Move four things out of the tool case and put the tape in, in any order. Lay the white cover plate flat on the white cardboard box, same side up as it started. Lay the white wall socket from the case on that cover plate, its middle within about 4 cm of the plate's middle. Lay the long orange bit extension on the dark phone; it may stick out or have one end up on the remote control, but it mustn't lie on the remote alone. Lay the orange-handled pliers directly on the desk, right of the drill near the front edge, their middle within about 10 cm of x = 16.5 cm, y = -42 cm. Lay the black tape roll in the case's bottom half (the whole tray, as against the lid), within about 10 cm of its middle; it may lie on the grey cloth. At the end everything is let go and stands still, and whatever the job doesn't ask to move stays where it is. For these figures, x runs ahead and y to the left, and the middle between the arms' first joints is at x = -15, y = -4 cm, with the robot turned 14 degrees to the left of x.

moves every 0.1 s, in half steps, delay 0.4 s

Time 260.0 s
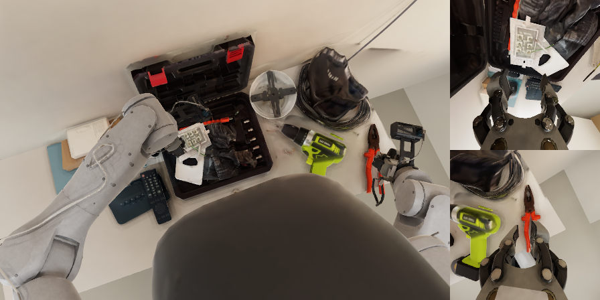C576 R614728304506580559598505483024e591686192 L473721312505599510554506416061e423656241

L508514513496508507500
L505512510496506505500
L508512507
L506510506497502501500e513474519
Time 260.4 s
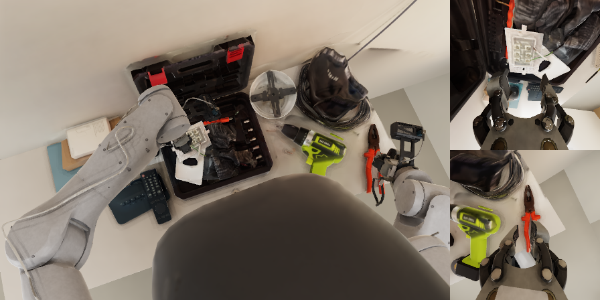C576 R614728304506580559598505483024e591686192 L476726314503600505549503413061e429652248

L506508506497504501500e514468521
L501506509498504506500
L504508508497504503500
L505506504
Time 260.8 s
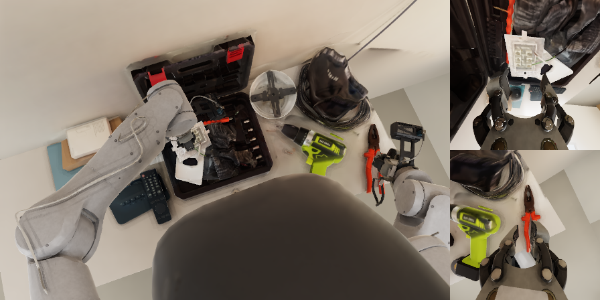C576 R614728304506580559598505483024e591686192 L478728316501600502546502411061e433650252

Le504490506
Le501488504
hold
hold
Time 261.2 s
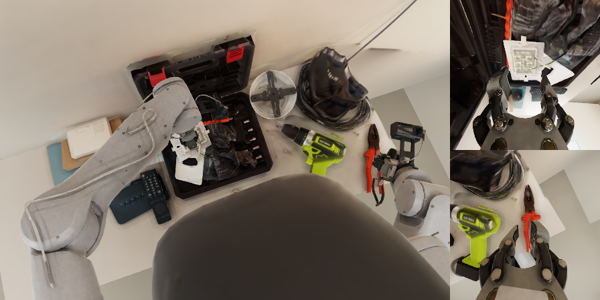C576 R614728304506580559598505483024e591686192 L479730317499600500543501410061e436646255

hold
hold
L498512499
L498522499499498502500
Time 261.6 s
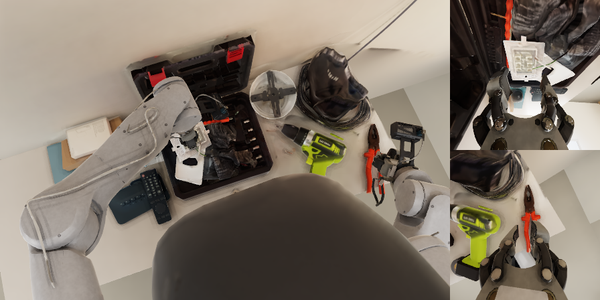C576 R614728304506580559598505483024e591686192 L479730317499600500543501410061e437645255

L497526497
L501516496
L499514497e506490506
L498514499e508488509
L494512500497500501500
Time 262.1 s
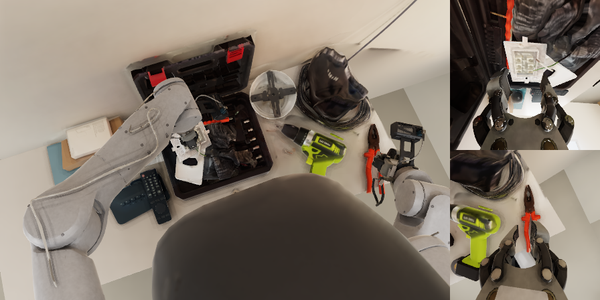C576 R614728304506580559598505483024e591686192 L479732317498600500544501410061e437646255

L496512499
L498514499
L499514497
L499508497
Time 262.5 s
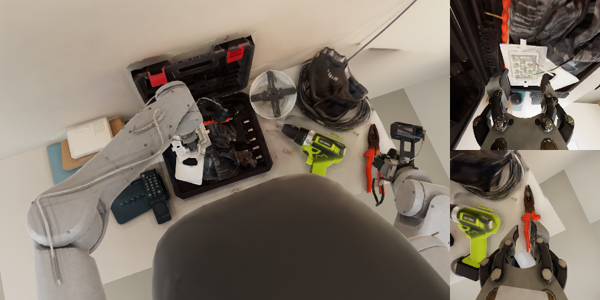C576 R614728304506580559598505483024e591686192 L479735317498600500544500410061e439645256

L501504498
hold
hold
hold
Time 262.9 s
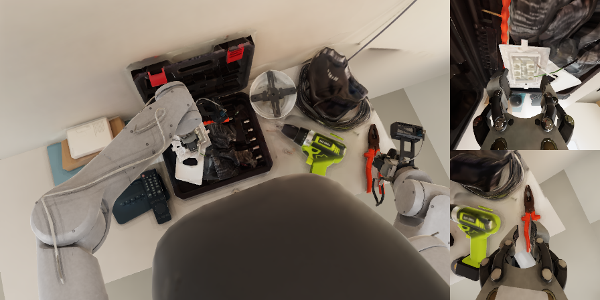C576 R614728304506580559598505483024e591686192 L478737317499600499545500411061e440646256

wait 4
L500500500499500502469
L500500500499500502469
L500500500500500500481
L498500499500500500484
L498500499500500500484
L500500500500500500484
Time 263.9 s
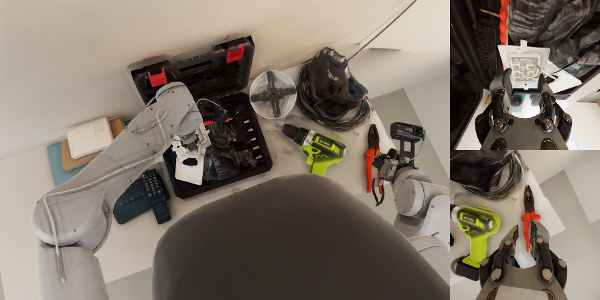C576 R614728304506580559598505483024e591686192 L478738317498600499544500410049e440646256

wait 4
L497476501
L495450503
L485450501
L475464494
L455482477
L443488469500502500490e440472476
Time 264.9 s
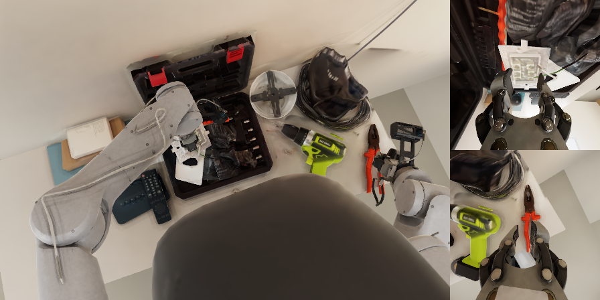C576 R614728304506580559598505483024e591686192 L478735316498600498544499410047e439645256

L436494465e438470471
L459494478
L461498477503502499490
L453500470
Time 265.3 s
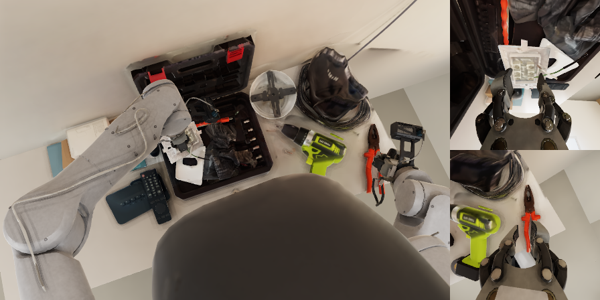C576 R614728304506580559598505483024e591686192 L471729313498600498544499410047e431641253

L432502463500502500490
L461500479
L461500477
L453500470
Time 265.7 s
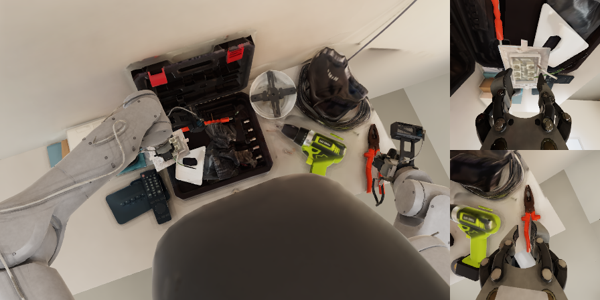C576 R614728304506580559598505483024e591686192 L462729307499600499543500410047e421638248

L432504463500502500490
L461502477
L459500476
L453500470502502501490
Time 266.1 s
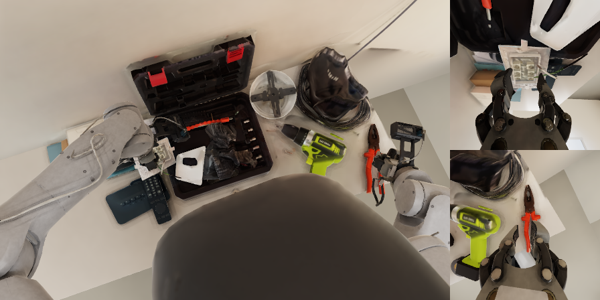C576 R614728304506580559598505483024e591686192 L452730301499600499542499409047e414636242

L432502463502502501490
L461500477
L461500477
L453502470
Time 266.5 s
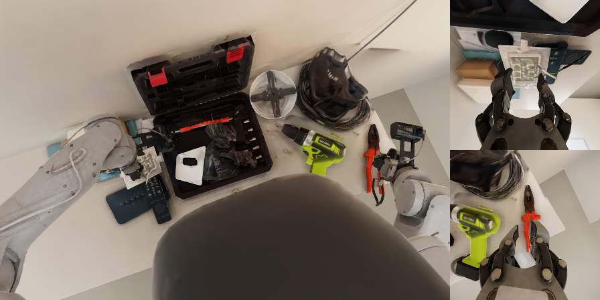C576 R614728304506580559598505483024e591686192 L442730295499600499540499408047e407635234

L435504462500502500490
L459502476
L462502475
L453502470
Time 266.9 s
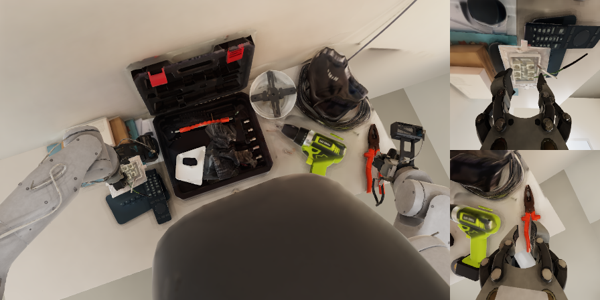C576 R614728304506580559598505483024e591686192 L432731290499600499539500408047e402634227

L435504460
L460502474
L462504475500502500490
L453506470
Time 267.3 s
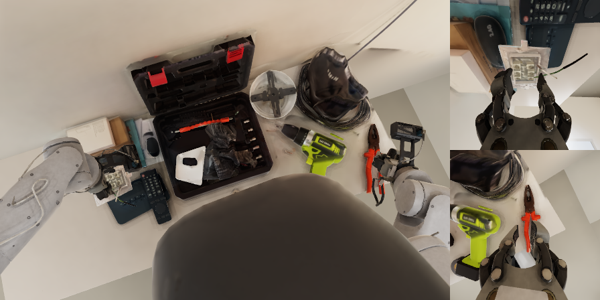C576 R614728304506580559598505483024e591686192 L422731284499600500538500407047e398632219

L435506460
L457504476500500500490
L461514479
L461524477
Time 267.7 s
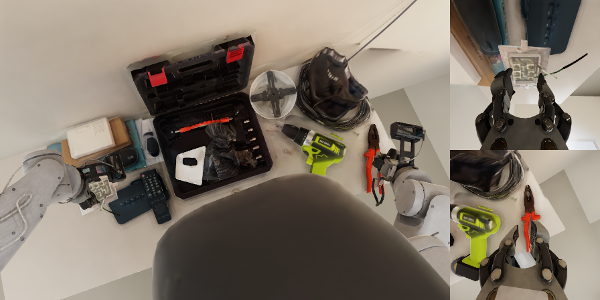C576 R614728304506580559598505483024e591686192 L412732278499600500536500407047e395631212

L454526473500500500490
L472518483
L484520491
L491526495
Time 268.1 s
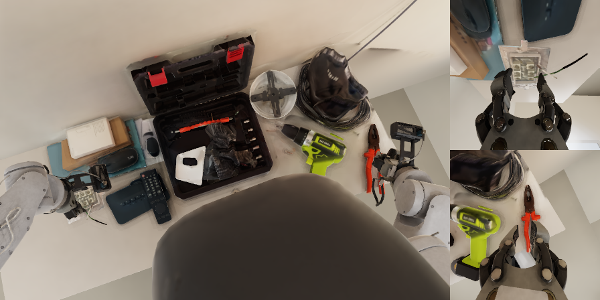C576 R614728304506580559598505483024e591686192 L403734272499600500536500407047e394631206

L495526496
L498520499
L497516501e501494515
L498514499e501492515
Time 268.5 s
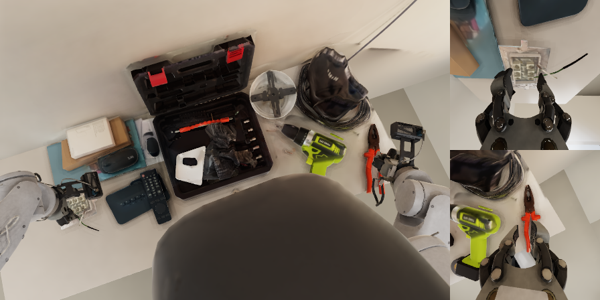C576 R614728304506580559598505483024e591686192 L398739269500600500535500406047e394632204

L496510501
L495510503
L495512503
L498510499
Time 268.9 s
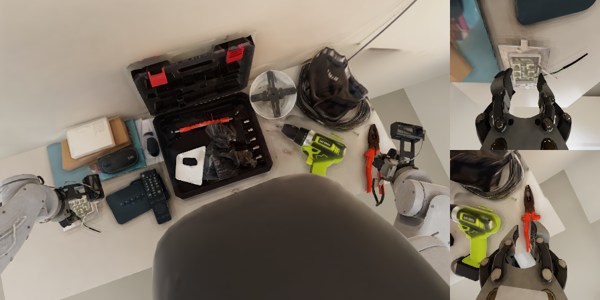C576 R614728304506580559598505483024e591686192 L398743268500600500535500407047e394633205

L499504502
Le501494509
hold
L501498504
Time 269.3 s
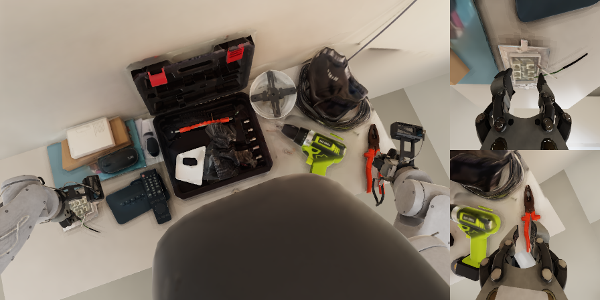C576 R614728304506580559598505483024e591686192 L397745268500600500535500406047e394633207

L501498504
hold
hold
hold
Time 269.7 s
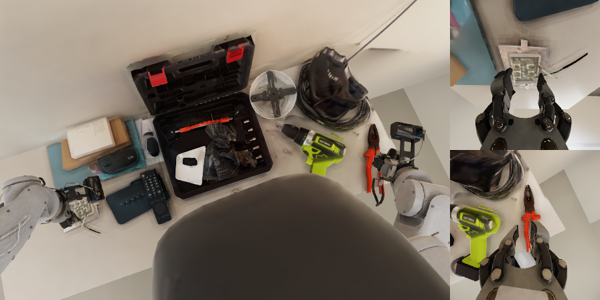C576 R614728304506580559598505483024e591686192 L397746268500600500535500406047e395632207

hold
L499500502500500500514
L500500500500500500512
L500500500500500500509
hold
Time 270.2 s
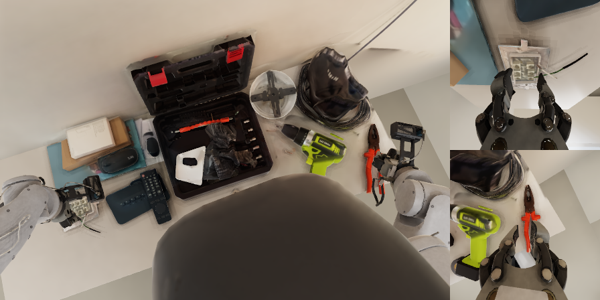C576 R614728304506580559598505483024e591686192 L397746268500600500535500406047e395632208

hold
hold
hold
hold
